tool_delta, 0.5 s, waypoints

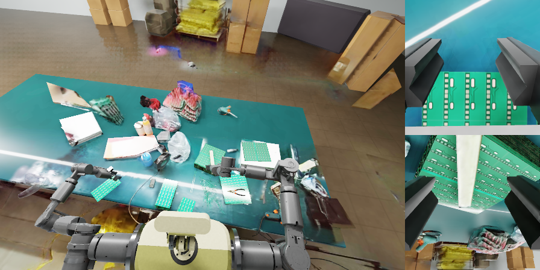R 108 1071 605, -9 79 61, -99 0 -15, 55. L -626 1205 585, 26 91 32, 78 0 -63, 44. Camera 1236, 2 77 64, 100 -2 0

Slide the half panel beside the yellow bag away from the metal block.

R506497504501501501502 L497500513500500500502
